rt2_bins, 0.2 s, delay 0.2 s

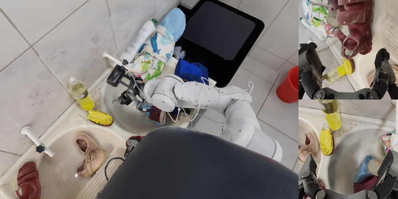R 453 -238 199, 80 13 -59, 17 -99 1, 120. L 288 -101 69, 27 -78 -57, -12 56 -82, 98. Camera 152 -14 892, 24 -34 -91, -81 -58 0

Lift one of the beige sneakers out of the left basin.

0 128 128 128 128 128 128 0 140 140 121 129 135 134 46
